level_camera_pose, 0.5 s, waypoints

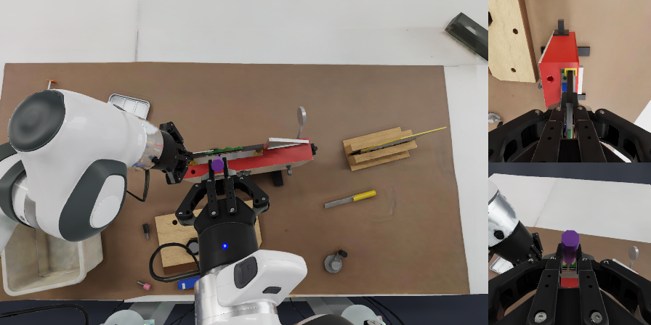R -30 410 46, -15 53 83, 98 0 18, 18. L -116 592 92, 27 96 4, -15 0 99, 9. Camera 885, 2 99 13, 100 -3 0
R492602262485553583598500518018 L471648273527596504485500599009

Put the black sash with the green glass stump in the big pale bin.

R496602259487553584599499515000 L467635273527596502485502599000
